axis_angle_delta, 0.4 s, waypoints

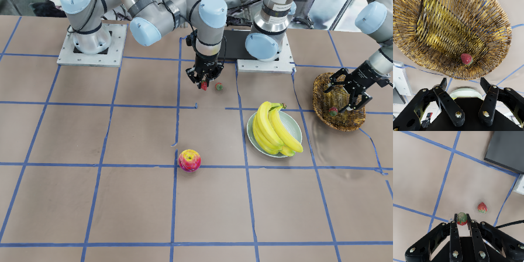R 251 90 69, 0 0 -100, -35 94 0, 27. L 324 564 79, 12 -35 -93, 94 35 -1, 87. Camera 869 13 802, -49 6 -87, 1 100 6

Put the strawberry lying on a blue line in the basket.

right position: 0.0 0.0 6.1; rotation: 0.73 -0.62 0.29 0.2; gripper: 0.0
left position: -0.2 -5.7 4.9; rotation: -0.94 -0.35 0.01 23.4; gripper: 8.8
